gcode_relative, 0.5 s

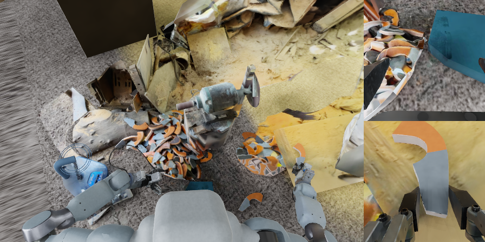R 401 -699 99, 66 -36 -66, -47 -88 0, 34. L 321 90 232, 13 -72 -68, -98 -18 0, 101. Camera 0 11 1560, 45 -1 -89, -5 -100 -2

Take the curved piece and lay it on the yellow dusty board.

T1 G91 G1 X0.3 Y-2.1 Z-14.1 A0.0 B0.0 C0.0 S0.0
T2 G91 G1 X0.0 Y0.0 Z0.0 A0.0 B0.0 C0.0 S101.4
